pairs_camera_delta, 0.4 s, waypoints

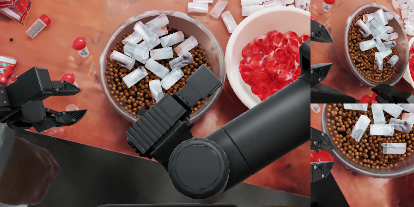R 8 60 740, -2 9 100, 70 72 -5, 25. L -167 -2 741, 56 -5 82, 32 93 -16, 43. Camera 864, -3 -27 -96

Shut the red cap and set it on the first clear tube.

R: position x=-81 y=-32 z=+10 rotation rx=-8.2 ry=-9.1 rz=+18.7 grip=-6 | L: position x=+15 y=+27 z=-37 rotation rx=-0.8 ry=-3.0 rz=+5.3 grip=+1
